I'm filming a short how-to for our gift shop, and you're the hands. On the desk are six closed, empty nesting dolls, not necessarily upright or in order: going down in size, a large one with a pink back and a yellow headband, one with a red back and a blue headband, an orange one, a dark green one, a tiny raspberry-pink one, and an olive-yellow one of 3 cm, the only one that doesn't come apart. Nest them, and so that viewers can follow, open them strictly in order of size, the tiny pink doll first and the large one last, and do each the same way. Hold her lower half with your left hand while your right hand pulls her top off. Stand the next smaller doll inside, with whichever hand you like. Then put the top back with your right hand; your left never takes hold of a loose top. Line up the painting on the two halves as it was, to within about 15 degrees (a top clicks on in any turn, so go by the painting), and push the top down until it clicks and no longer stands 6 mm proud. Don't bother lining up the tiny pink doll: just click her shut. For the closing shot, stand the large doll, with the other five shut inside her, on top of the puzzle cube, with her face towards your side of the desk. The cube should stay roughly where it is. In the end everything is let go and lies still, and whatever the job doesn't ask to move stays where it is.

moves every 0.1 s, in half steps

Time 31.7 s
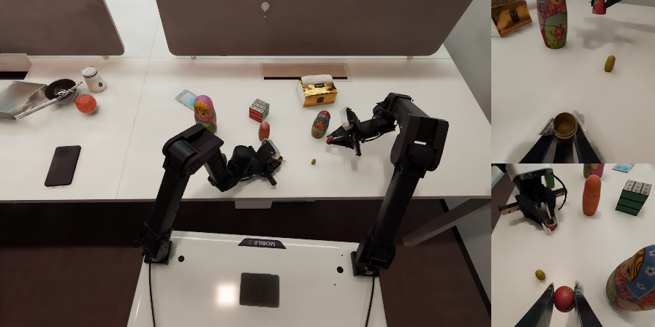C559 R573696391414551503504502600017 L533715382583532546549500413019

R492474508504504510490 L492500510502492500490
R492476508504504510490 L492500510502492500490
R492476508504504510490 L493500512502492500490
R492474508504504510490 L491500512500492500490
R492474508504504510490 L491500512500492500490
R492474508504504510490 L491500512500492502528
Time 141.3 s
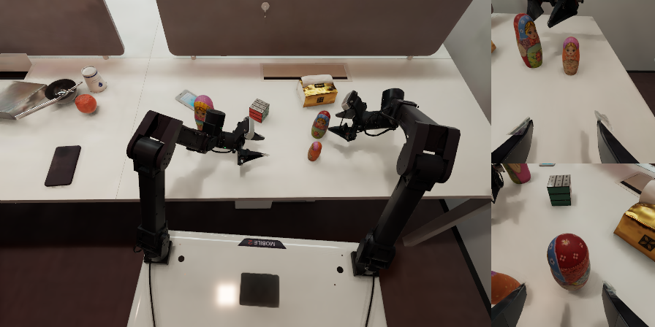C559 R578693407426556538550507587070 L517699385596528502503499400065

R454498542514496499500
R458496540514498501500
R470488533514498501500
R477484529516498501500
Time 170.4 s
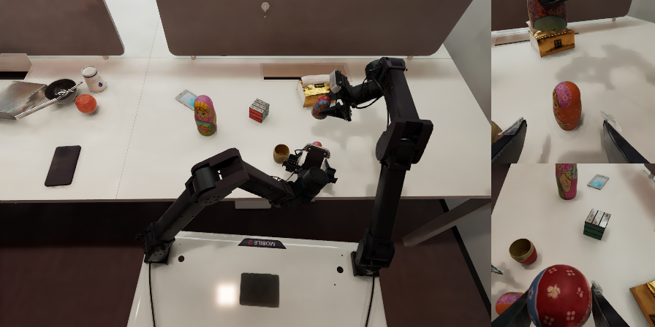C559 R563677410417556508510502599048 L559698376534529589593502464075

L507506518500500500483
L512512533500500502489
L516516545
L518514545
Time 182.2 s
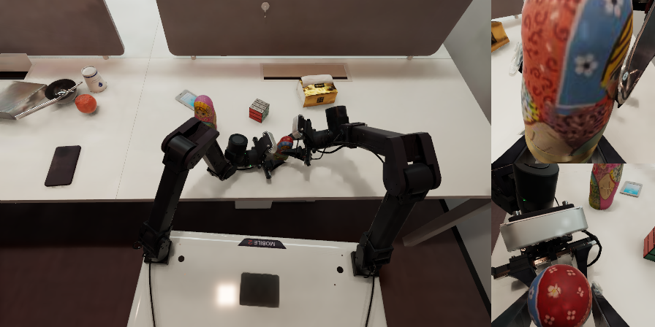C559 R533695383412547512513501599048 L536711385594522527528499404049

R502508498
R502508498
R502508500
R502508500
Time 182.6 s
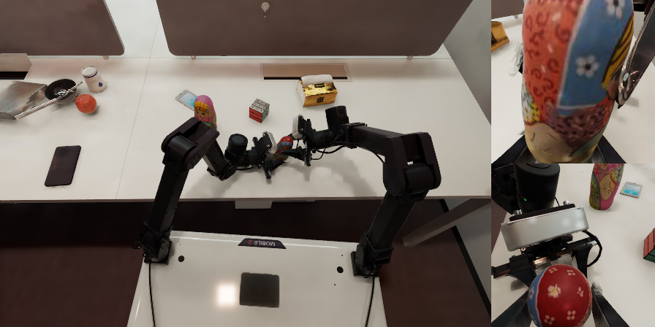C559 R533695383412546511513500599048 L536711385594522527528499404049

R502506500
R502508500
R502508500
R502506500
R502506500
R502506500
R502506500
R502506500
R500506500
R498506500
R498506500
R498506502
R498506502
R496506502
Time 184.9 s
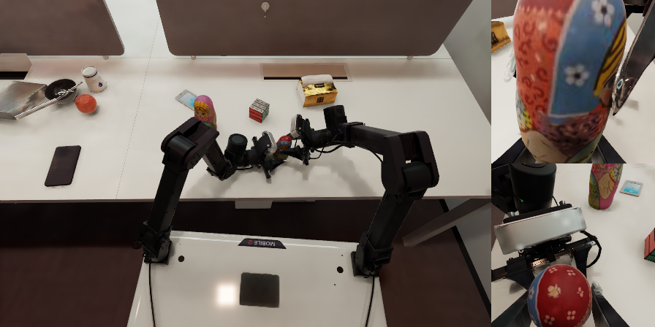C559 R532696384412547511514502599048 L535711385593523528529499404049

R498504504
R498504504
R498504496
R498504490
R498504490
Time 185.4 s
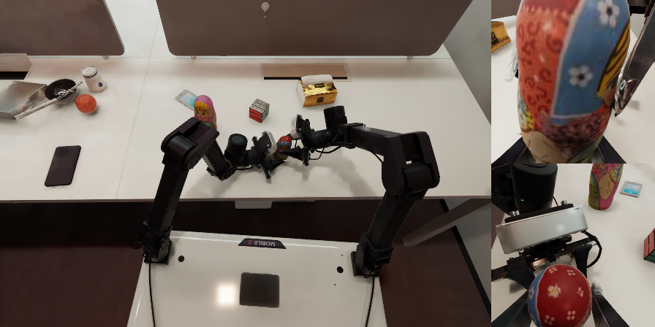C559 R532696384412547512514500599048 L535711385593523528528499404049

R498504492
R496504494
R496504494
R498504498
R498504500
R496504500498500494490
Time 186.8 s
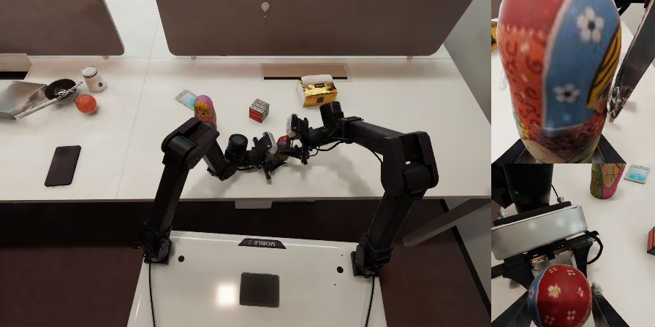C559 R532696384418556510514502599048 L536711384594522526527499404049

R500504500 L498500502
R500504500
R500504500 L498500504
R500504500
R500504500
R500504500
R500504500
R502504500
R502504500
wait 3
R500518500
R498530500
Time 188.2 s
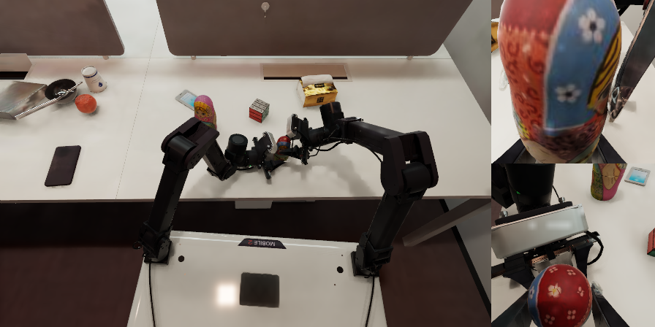C559 R532696384417554510513501599048 L536711385594522526527499404049

R498540500
R502548500500502492490
R504542498498504490490
R504540496495504488490
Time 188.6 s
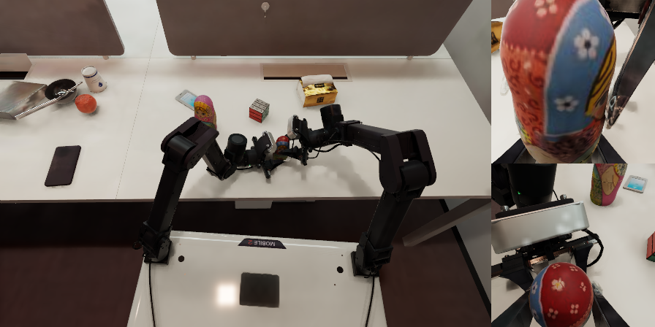C559 R531697384414550510512500599048 L535711385594522527528499404049

R506540496495504486490 L502500496
R506540494495504484490 L502500496
R506514494495504484490 L502500496
R506490494493506484490 L502500496
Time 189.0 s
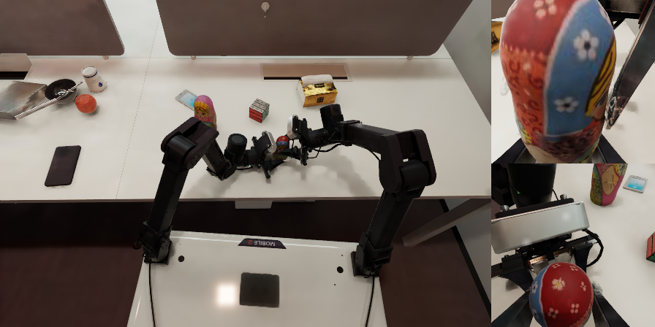C559 R531697384415552511512499599048 L535711385594522527528499404049

R506492494493504486490 L502500496
R504494494494502494490
R502496498
R502496500
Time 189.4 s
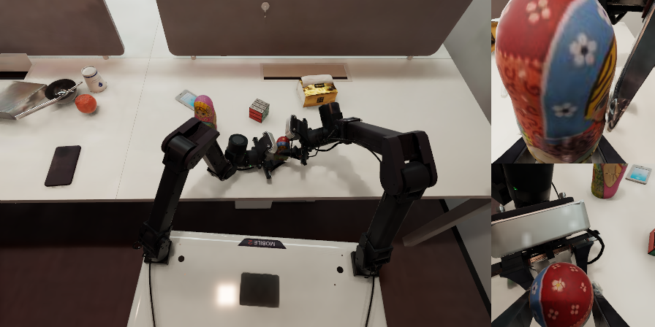C559 R532697384418556510513500599048 L536711385594522527528499404049

R502496500
R502496500
R502496500
R502496500
R502496500
R502496500
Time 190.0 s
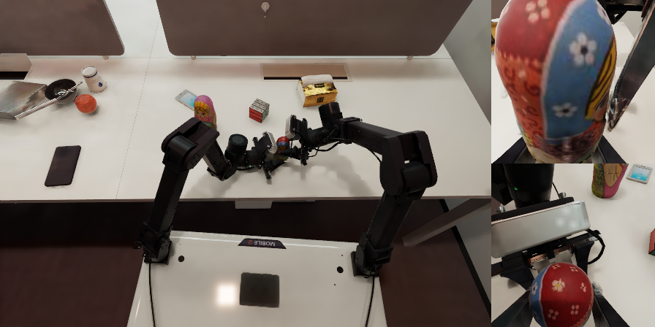C559 R532697383418556510513501599048 L536711384594522526527499404049

R500496500
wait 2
R500520500
R498542500
R500554500
R502566500500502494490
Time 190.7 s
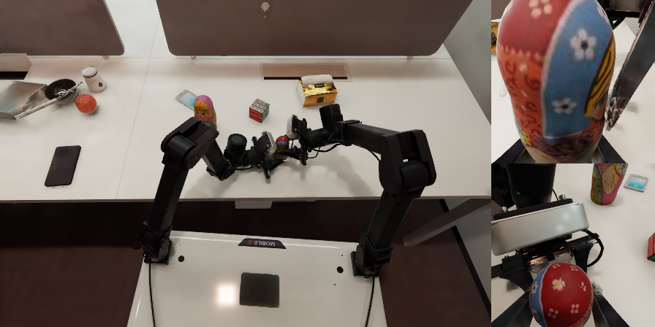C559 R531697384414550510512500599048 L535711385594522528528499404049

R506566496497504486490 L504500498
R508564496495506482490 L506500496
R508564494493506478490 L506500494
R510564494493506478490 L506500494
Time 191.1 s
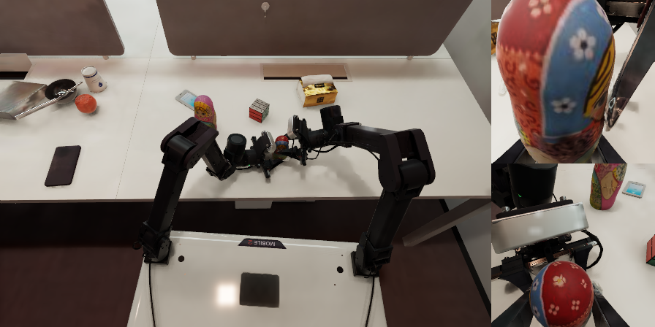C559 R530697385412547511511499599048 L535711386593522528529500404049

R510526494493506478490 L508500494
R510490494493506476490 L508500494
R508492494493504480490 L508500494
R506496494496502492490 L504500496
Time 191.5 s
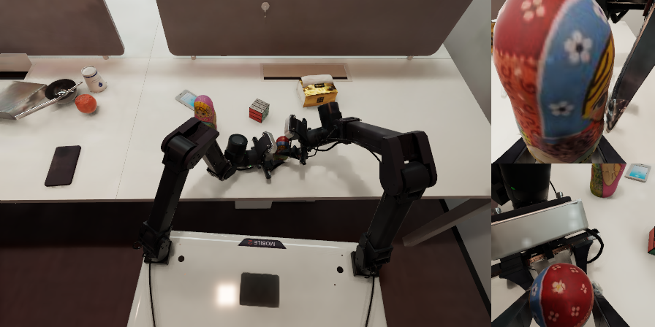C559 R531697384419557511514501599048 L535711385594522527528499404049

R500498496
R500498496
R500498498
R498496498
R498496498
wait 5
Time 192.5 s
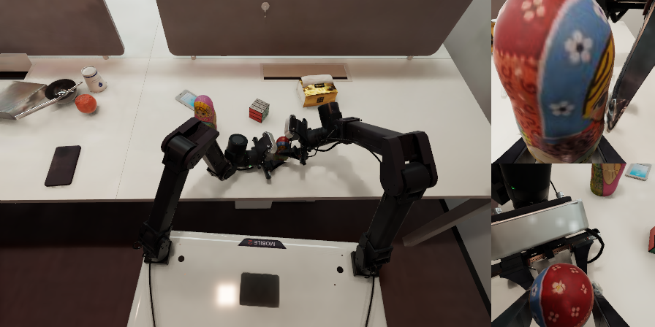C559 R532697384419557511514501599048 L536711385594522526527499404049

R498498498502498502532 L500500500500498500540
R498498498502498502532 L500500500500498500540
R498494502502498502524 L500500500500500500529
R496488506504498504506 L500502498498500500510
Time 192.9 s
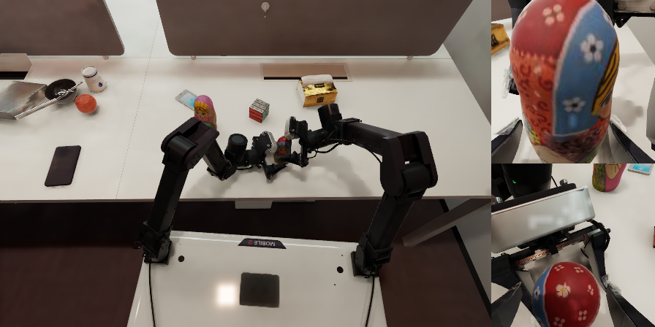C559 R532699382420559510515503599078 L535710385594522528528500404086

R494488506504498504500 L500504496
R494488508506498506500 L500504496
R494488508506498506500 L500504496
R494486508506496506500 L500506496
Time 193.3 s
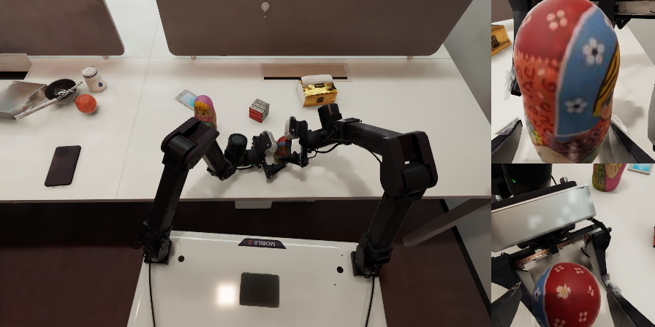C559 R532699382420559510515503599079 L536710385594521528528500404087

R494488506506496506500 L500506494
R508476504506498506500 L475496487
R522462503506498506500 L451488480
R548440500506496506500 L412474470500500500500
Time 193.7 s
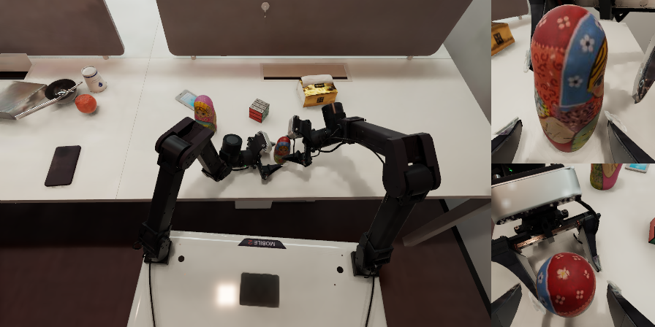C559 R535697382420559511516504599079 L531709384593522528529499404087

R562424495506494506500 L386468461502498498500
R558444493506494508500 L370472462502492496500
R546476490504494508500 L366480470502486496500
R524502493504494506500 L365486484502482496500
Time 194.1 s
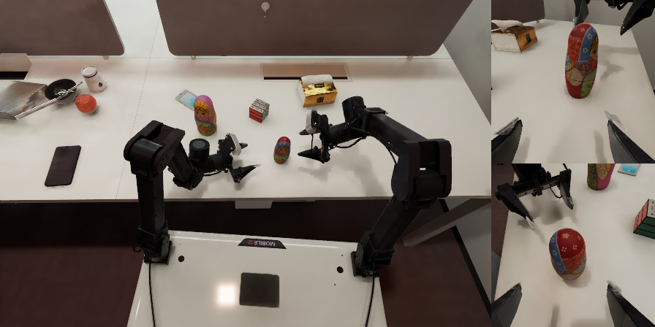C559 R547690381420559511516503599079 L507704379591520536537499407087

R508508500504496506500 L364488495504482496500
R496504502504496508500 L364490510504482494500
R494496506506496508500 L369492518502482494500
R492490508506496508500 L373494530502482494500
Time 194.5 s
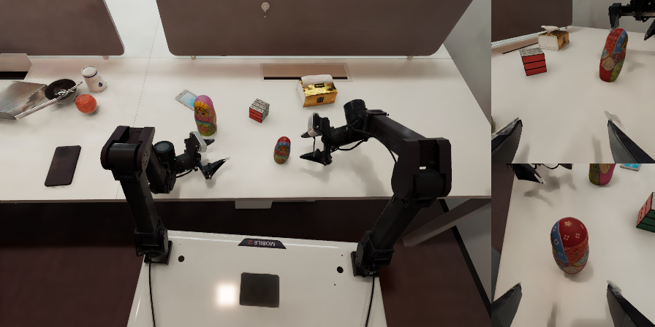C559 R548692380420559510515504599079 L476700384584515552553500415087

R492490506506496508500 L376496538502482494500
R494488506506498508500 L387500555500480494500
R494488506506498508500 L397504567500476494500
R492486506506498508500 L439514571500476492500
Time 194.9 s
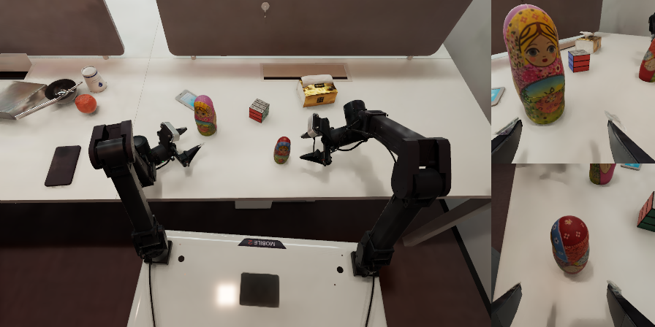C559 R548693380420559510515504599079 L455700396575511566566502425087

R492484508506496508500 L475520569500476492500
R494486506506496508500 L506520552498486494500
R494486506506498508500 L516518533498492496500
R494486506506498508500 L513516511
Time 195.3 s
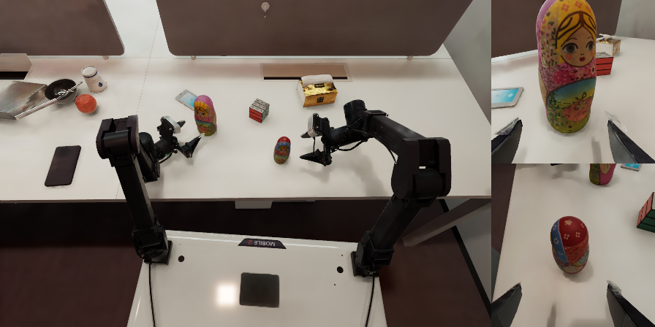C559 R548693380420559510515503599079 L454702406569508572572501431087

R494486506506498508500 L506512502
R492484508506498508500 L502508498
R492486506506496508500 L502508498
R494486506506498508500 L502508496
R494484506506498508500 L502510496
R492484506506498508500 L504510496
R492484506506496508500 L504508496
R494484506506496508500 L502508496
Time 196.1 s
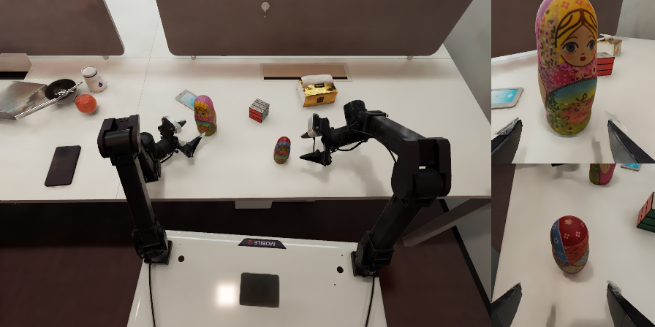C559 R548693380420559510514503599079 L455702406569508572572501431087

R494484506504498508500 L502510496
R494484508504498508500 L502510496
R494486508506498508500 L502510496
R492486508506498508500 L504510496
R492486508506498506500 L504508496
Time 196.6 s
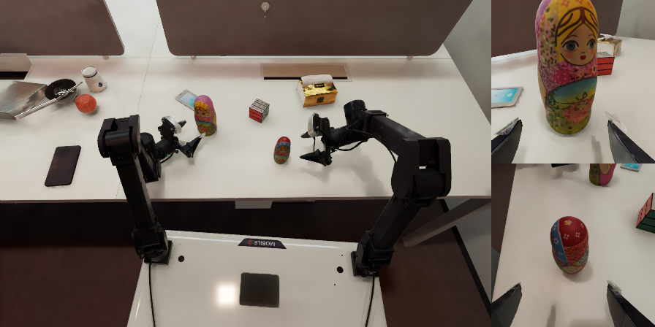C559 R548692380420559510515503599079 L455703406569508572572501431087

R492486506504498506500 L502506498
R494486506504498506500 L502506496
R494486506506498506500 L508510504
R494486506506496506500 L514512509
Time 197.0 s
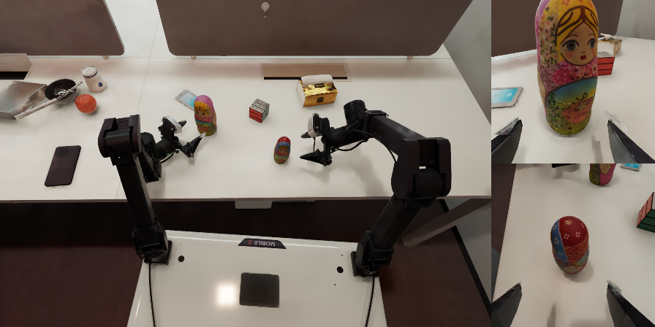C559 R548692380420559510515504599079 L455703407569508572572501431087

R494486506506496506500 L525518523
R492486506506498506500 L531520531
R492488508506498508500 L536520534
R494488508506498508500 L536520534
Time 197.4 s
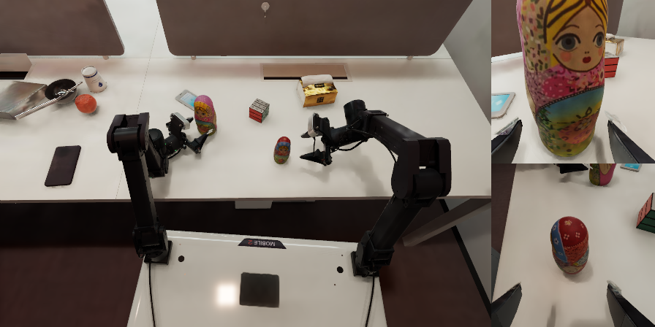C559 R548692380420559510514503599079 L461705413569508572572501431087

R494486506506498506500 L533518530494500500500
R494486506504498506500 L529518529494500500500
R492488506504498506500 L521514521
R492488506504498506500 L515514513
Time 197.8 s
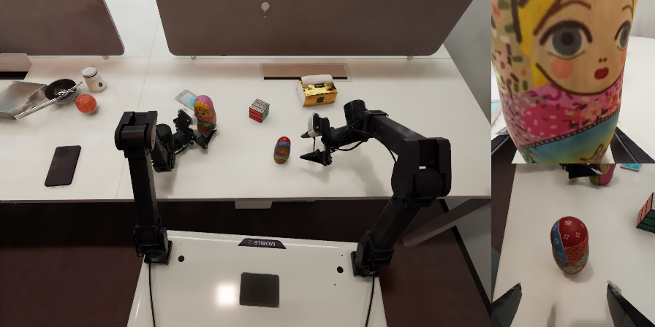C559 R548692380420559510515503599079 L466706418569508572572501431087

R494486506506498506500 L508510506
R494488506506498506500 L504510500
R494488506506496506500 L502510498
R494486506506496506500 L502508498
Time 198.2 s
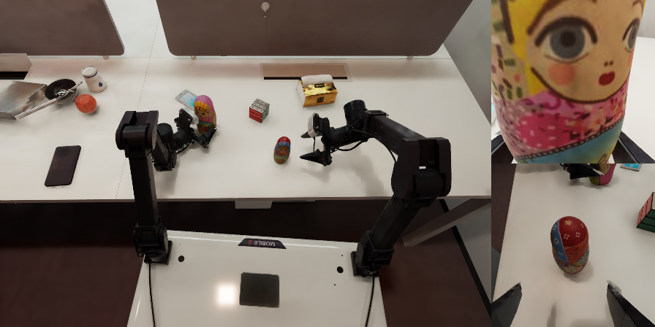C559 R548692380420559510515504599079 L466706419569508572572501431087

R494486506506498506500 L502508498
R492488508506498508500 L502508498
R492488508506498508500 L502508498
R494486506506498506500 L502508498
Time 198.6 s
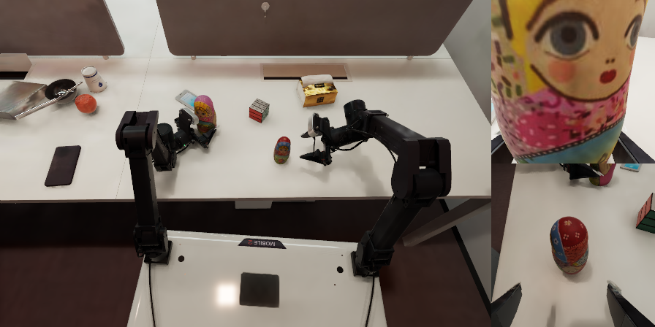C559 R548692380420559510514503599079 L467707419569509572572500431087

R494486506504498506500 L502506498
R492488506504498506500 L502506498
R492488506504498506500 L502504498
R494486506506498506500
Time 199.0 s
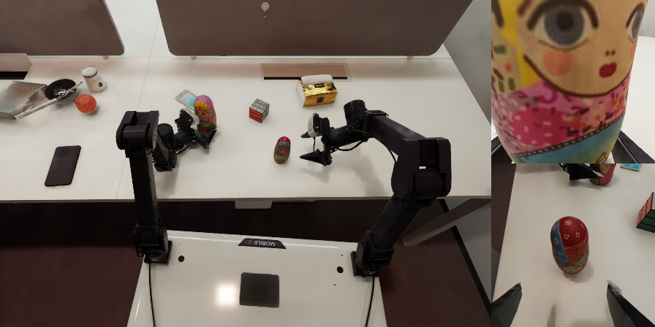C559 R548692380420559510515503599079 L467707418569510572572500431087

R494486506506498506500
R494488506506498506500
R494488506506498506500 L500500500500500500471
R494486506506496506500 L500500500500500500471
R494486508506496506500 L500500500500500500482
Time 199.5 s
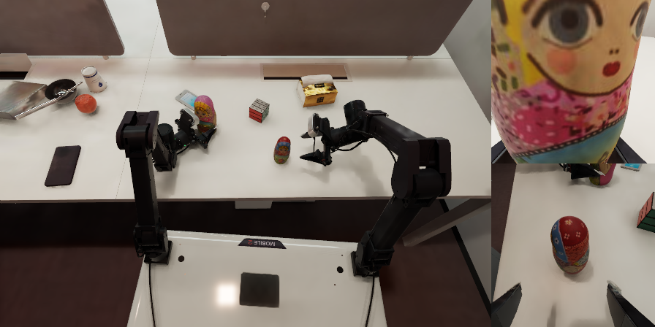C559 R548692380420559510515504599079 L467708418569510572572500431074

R492486506506498506500 L500500500500500500485
R492488508506498508500 L500500500500500500486
R494488508506498508500 L500500500500500500486
R494488506506498506500
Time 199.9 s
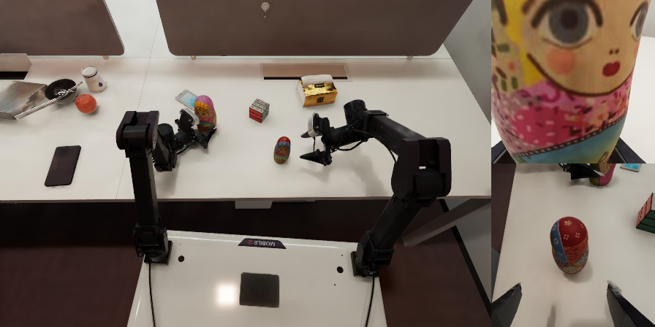C559 R548692380420559510515503599079 L467708418569510572572500431073

R492488506504498506500
R494488506504498506500
R494488506504498506500
R494486506506496506500
R494486506506496506500
R492488506506498508500
R492488508506498508500
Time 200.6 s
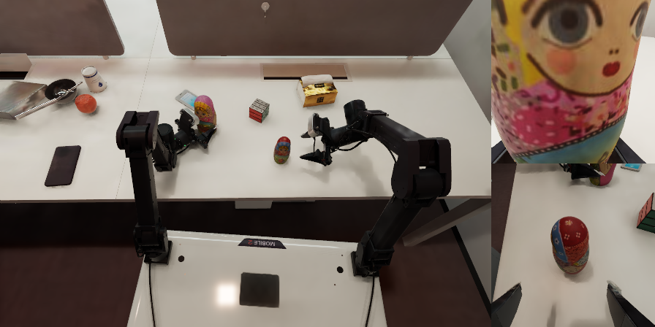C559 R548692380420559510514503599079 L467708418569510572572500431073

R492488508506498506500
R492486506504498506500
R494486506504498506500
R494486508506498506500
R494486508506498506500
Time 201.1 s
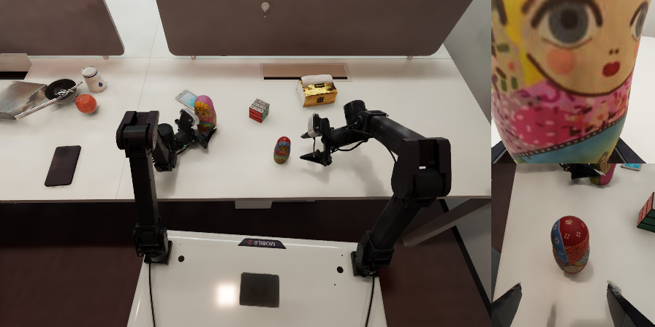C559 R548693380420559510515504599079 L467708418569510572572500431073

R494486508506498506500
R481472517506504510508 L502474498500502500490
R467456524509512512508 L506448498500504500490
R438424541511516512505 L551438482502520500490
R418404554508518510500 L594446465504536500490
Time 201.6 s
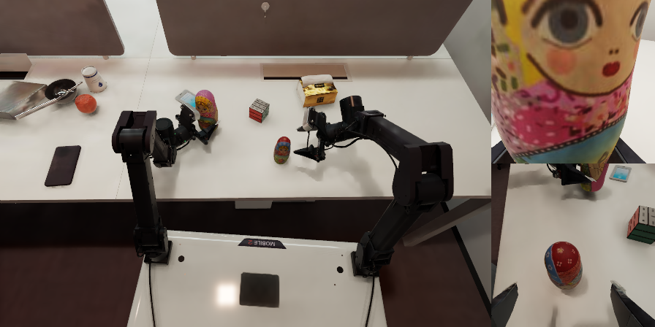C559 R541685384419557517522502598086 L472700417573510568568498427073

R407396563508518510500 L630470448500546500490
R407398563509520512500 L632480448502542500490
R414440554506518510500 L630488450504538500490
R422480550504516508500 L626490450506538500490
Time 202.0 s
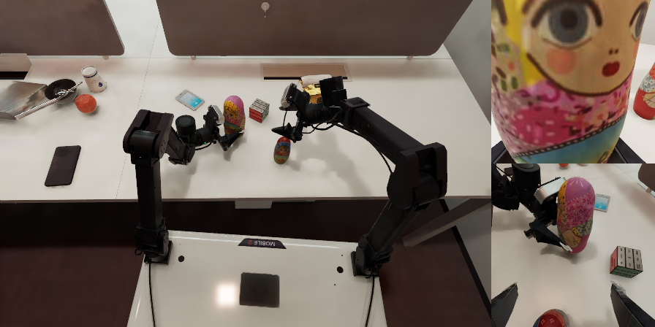C559 R526672392420553526531500595086 L494698408587511549549497413073

R446508535502510506500 L600506459506538500490
R463504528506504506500 L575524468504538500490
R481492521508500506500 L535530484502524500490
R489488513508498506500 L514528493502512500490
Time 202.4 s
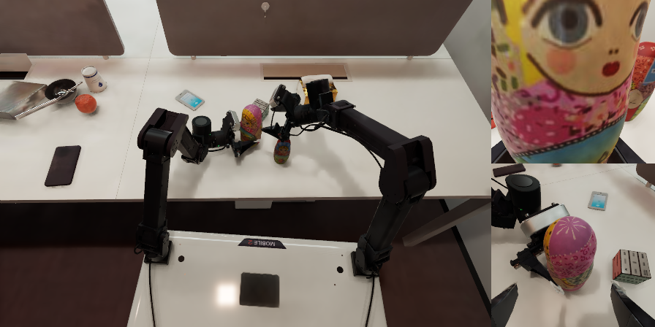C559 R519677396421554529536502593086 L509703402595511530530497405073

R492482510508498506500 L504512498504506498490
R492480508508498506500 L502496500508504498490
R492482508508498506500 L502486500508504498490
R492482508508498504500 L502488500506502498490
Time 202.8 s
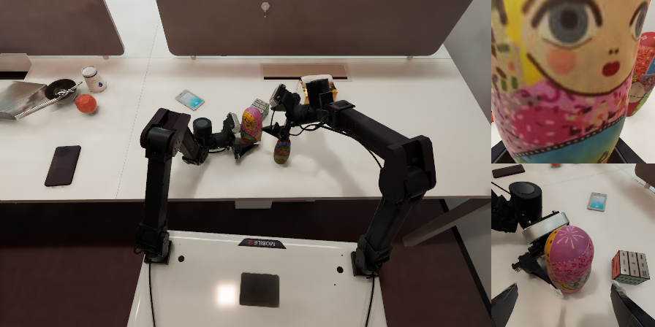C559 R519676396421554530536502593086 L509706402595511529529496404073

R492484506508498504500 L502488500506502498490
R494484506506496504500 L502488500506502498490
R494482506506496506500 L502490500506502498490
R492482504506496506500 L502490500506502500490
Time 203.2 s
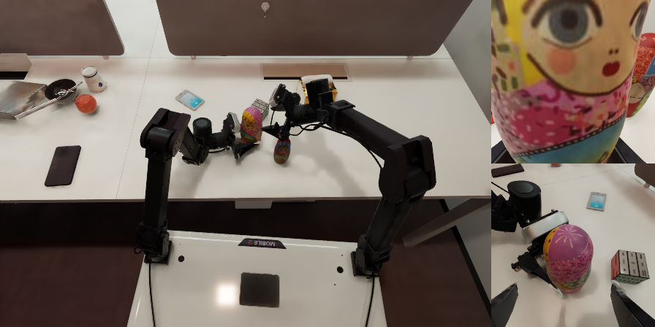C559 R519677396421554530537502593086 L509705402595511529529497404073

R490482504508496506500 L502492498
R492482504508496506500 L502492498
R492482506508496506500 L502490500
R492482504506496506500 L500490500
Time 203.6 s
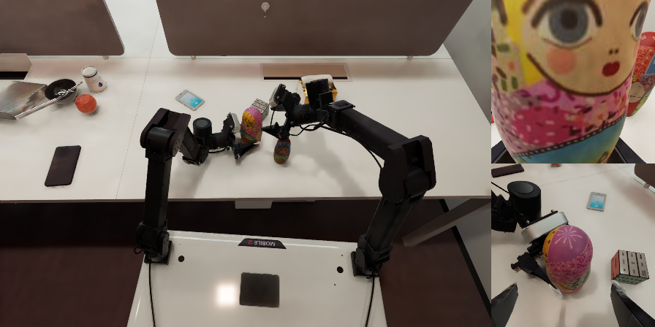C559 R519677397421554530537501593086 L509705402595511529529497404073

R492482504506496506500 L500490500
R492482504506496506500 L502490500
R492482504506496506500 L502492500
R492482504506496506500 L500494500
R492484504506496504500 L500500500
R494488504506498502500 L502504500
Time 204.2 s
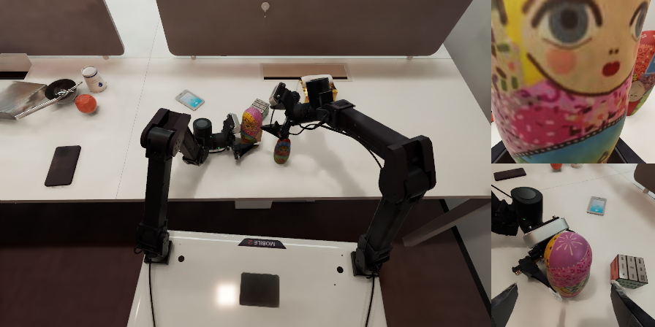C559 R519675397420552530536500593086 L509706402595511529529497404073

R498494502 L502504500
L502500502506502498490
L500498502506502498490
L500500500
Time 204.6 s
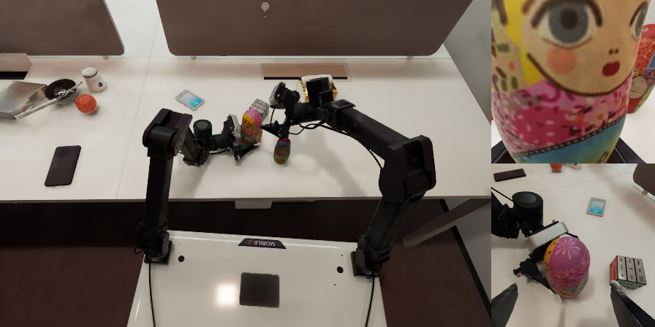C559 R519675397420552530536500593086 L509707402595510529529498404073

hold
hold
hold
hold
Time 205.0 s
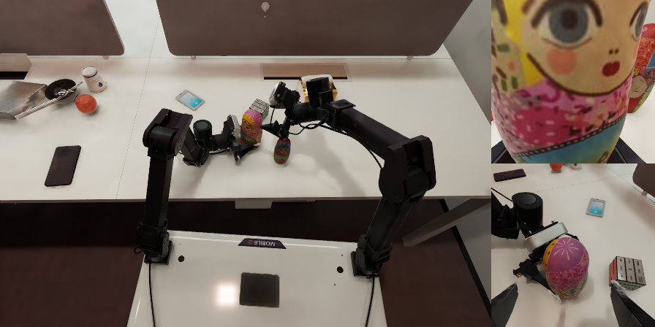C559 R518675397420552531536500593087 L509707402595510528529499404073

R492504502
R484510507
R471520511
R463528518
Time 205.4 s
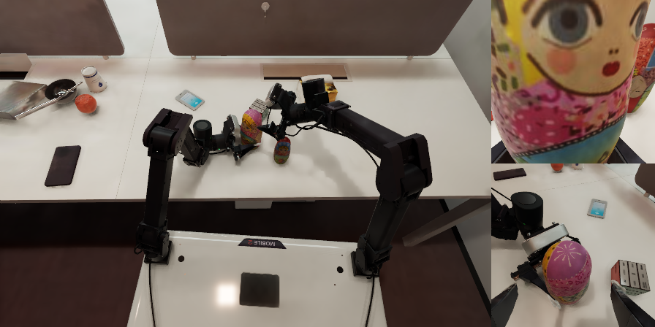C559 R515677398420552530535499594087 L509707402595509528528499404073

R459528520
R459524520
R463524520
R465522520
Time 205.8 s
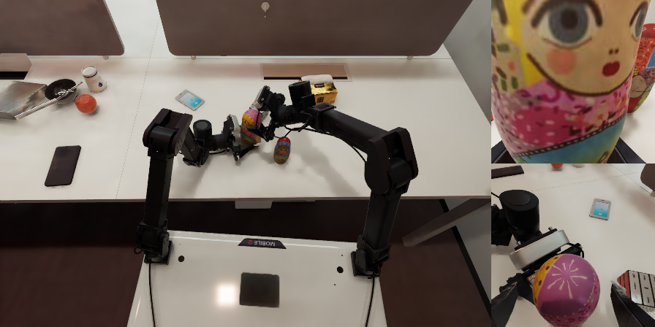C559 R508681400420552530534499594087 L509707402596509528528499404073

R475516517
R483510513
R492502508
R496502506
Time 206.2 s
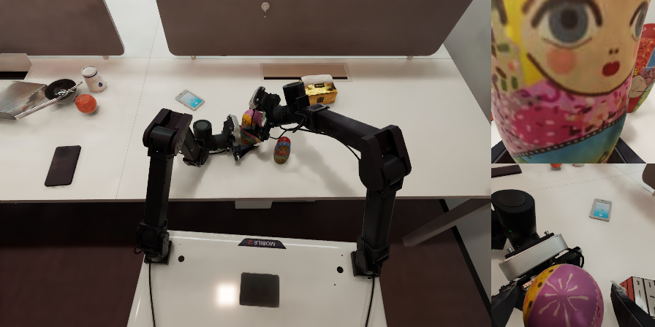C559 R505683402420552530535499594087 L509707402596509528528499404073

R498502504
R498502504
R500502504
R500502504
R500502504
R500502504
R500502504
R498502504
hold
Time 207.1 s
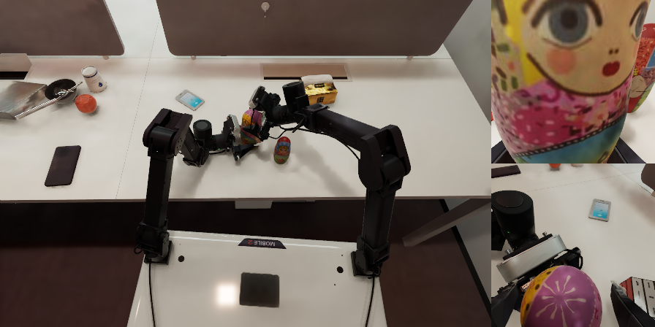C559 R505683402420552531535499594087 L509707402596509528528499404073

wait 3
R502506498
R504508496
R504510496
R504510496
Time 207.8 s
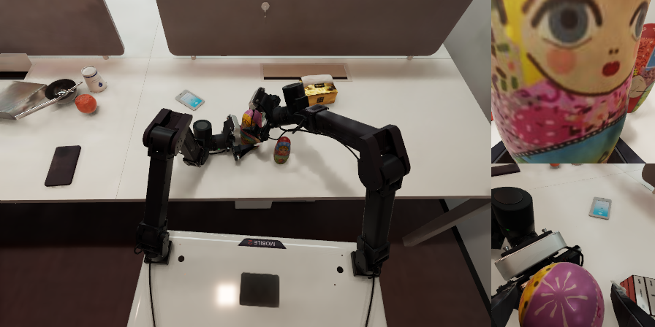C559 R505685402420552531535499594087 L509707402596509528528499404073

R502504498
hold
hold
hold
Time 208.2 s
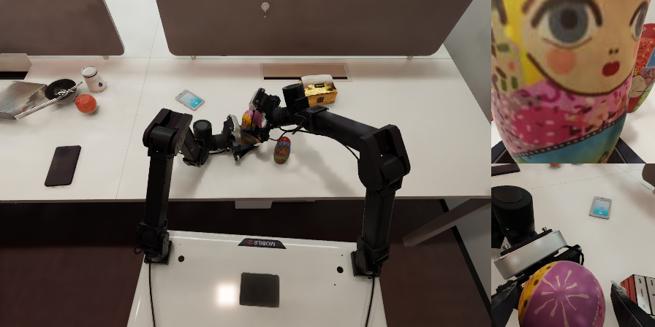C559 R505685402420552531535499594087 L509707402596509528528499404073

R502500498500500500465
R502500498500500500465
R500500498500500502477
R500498498500500502487
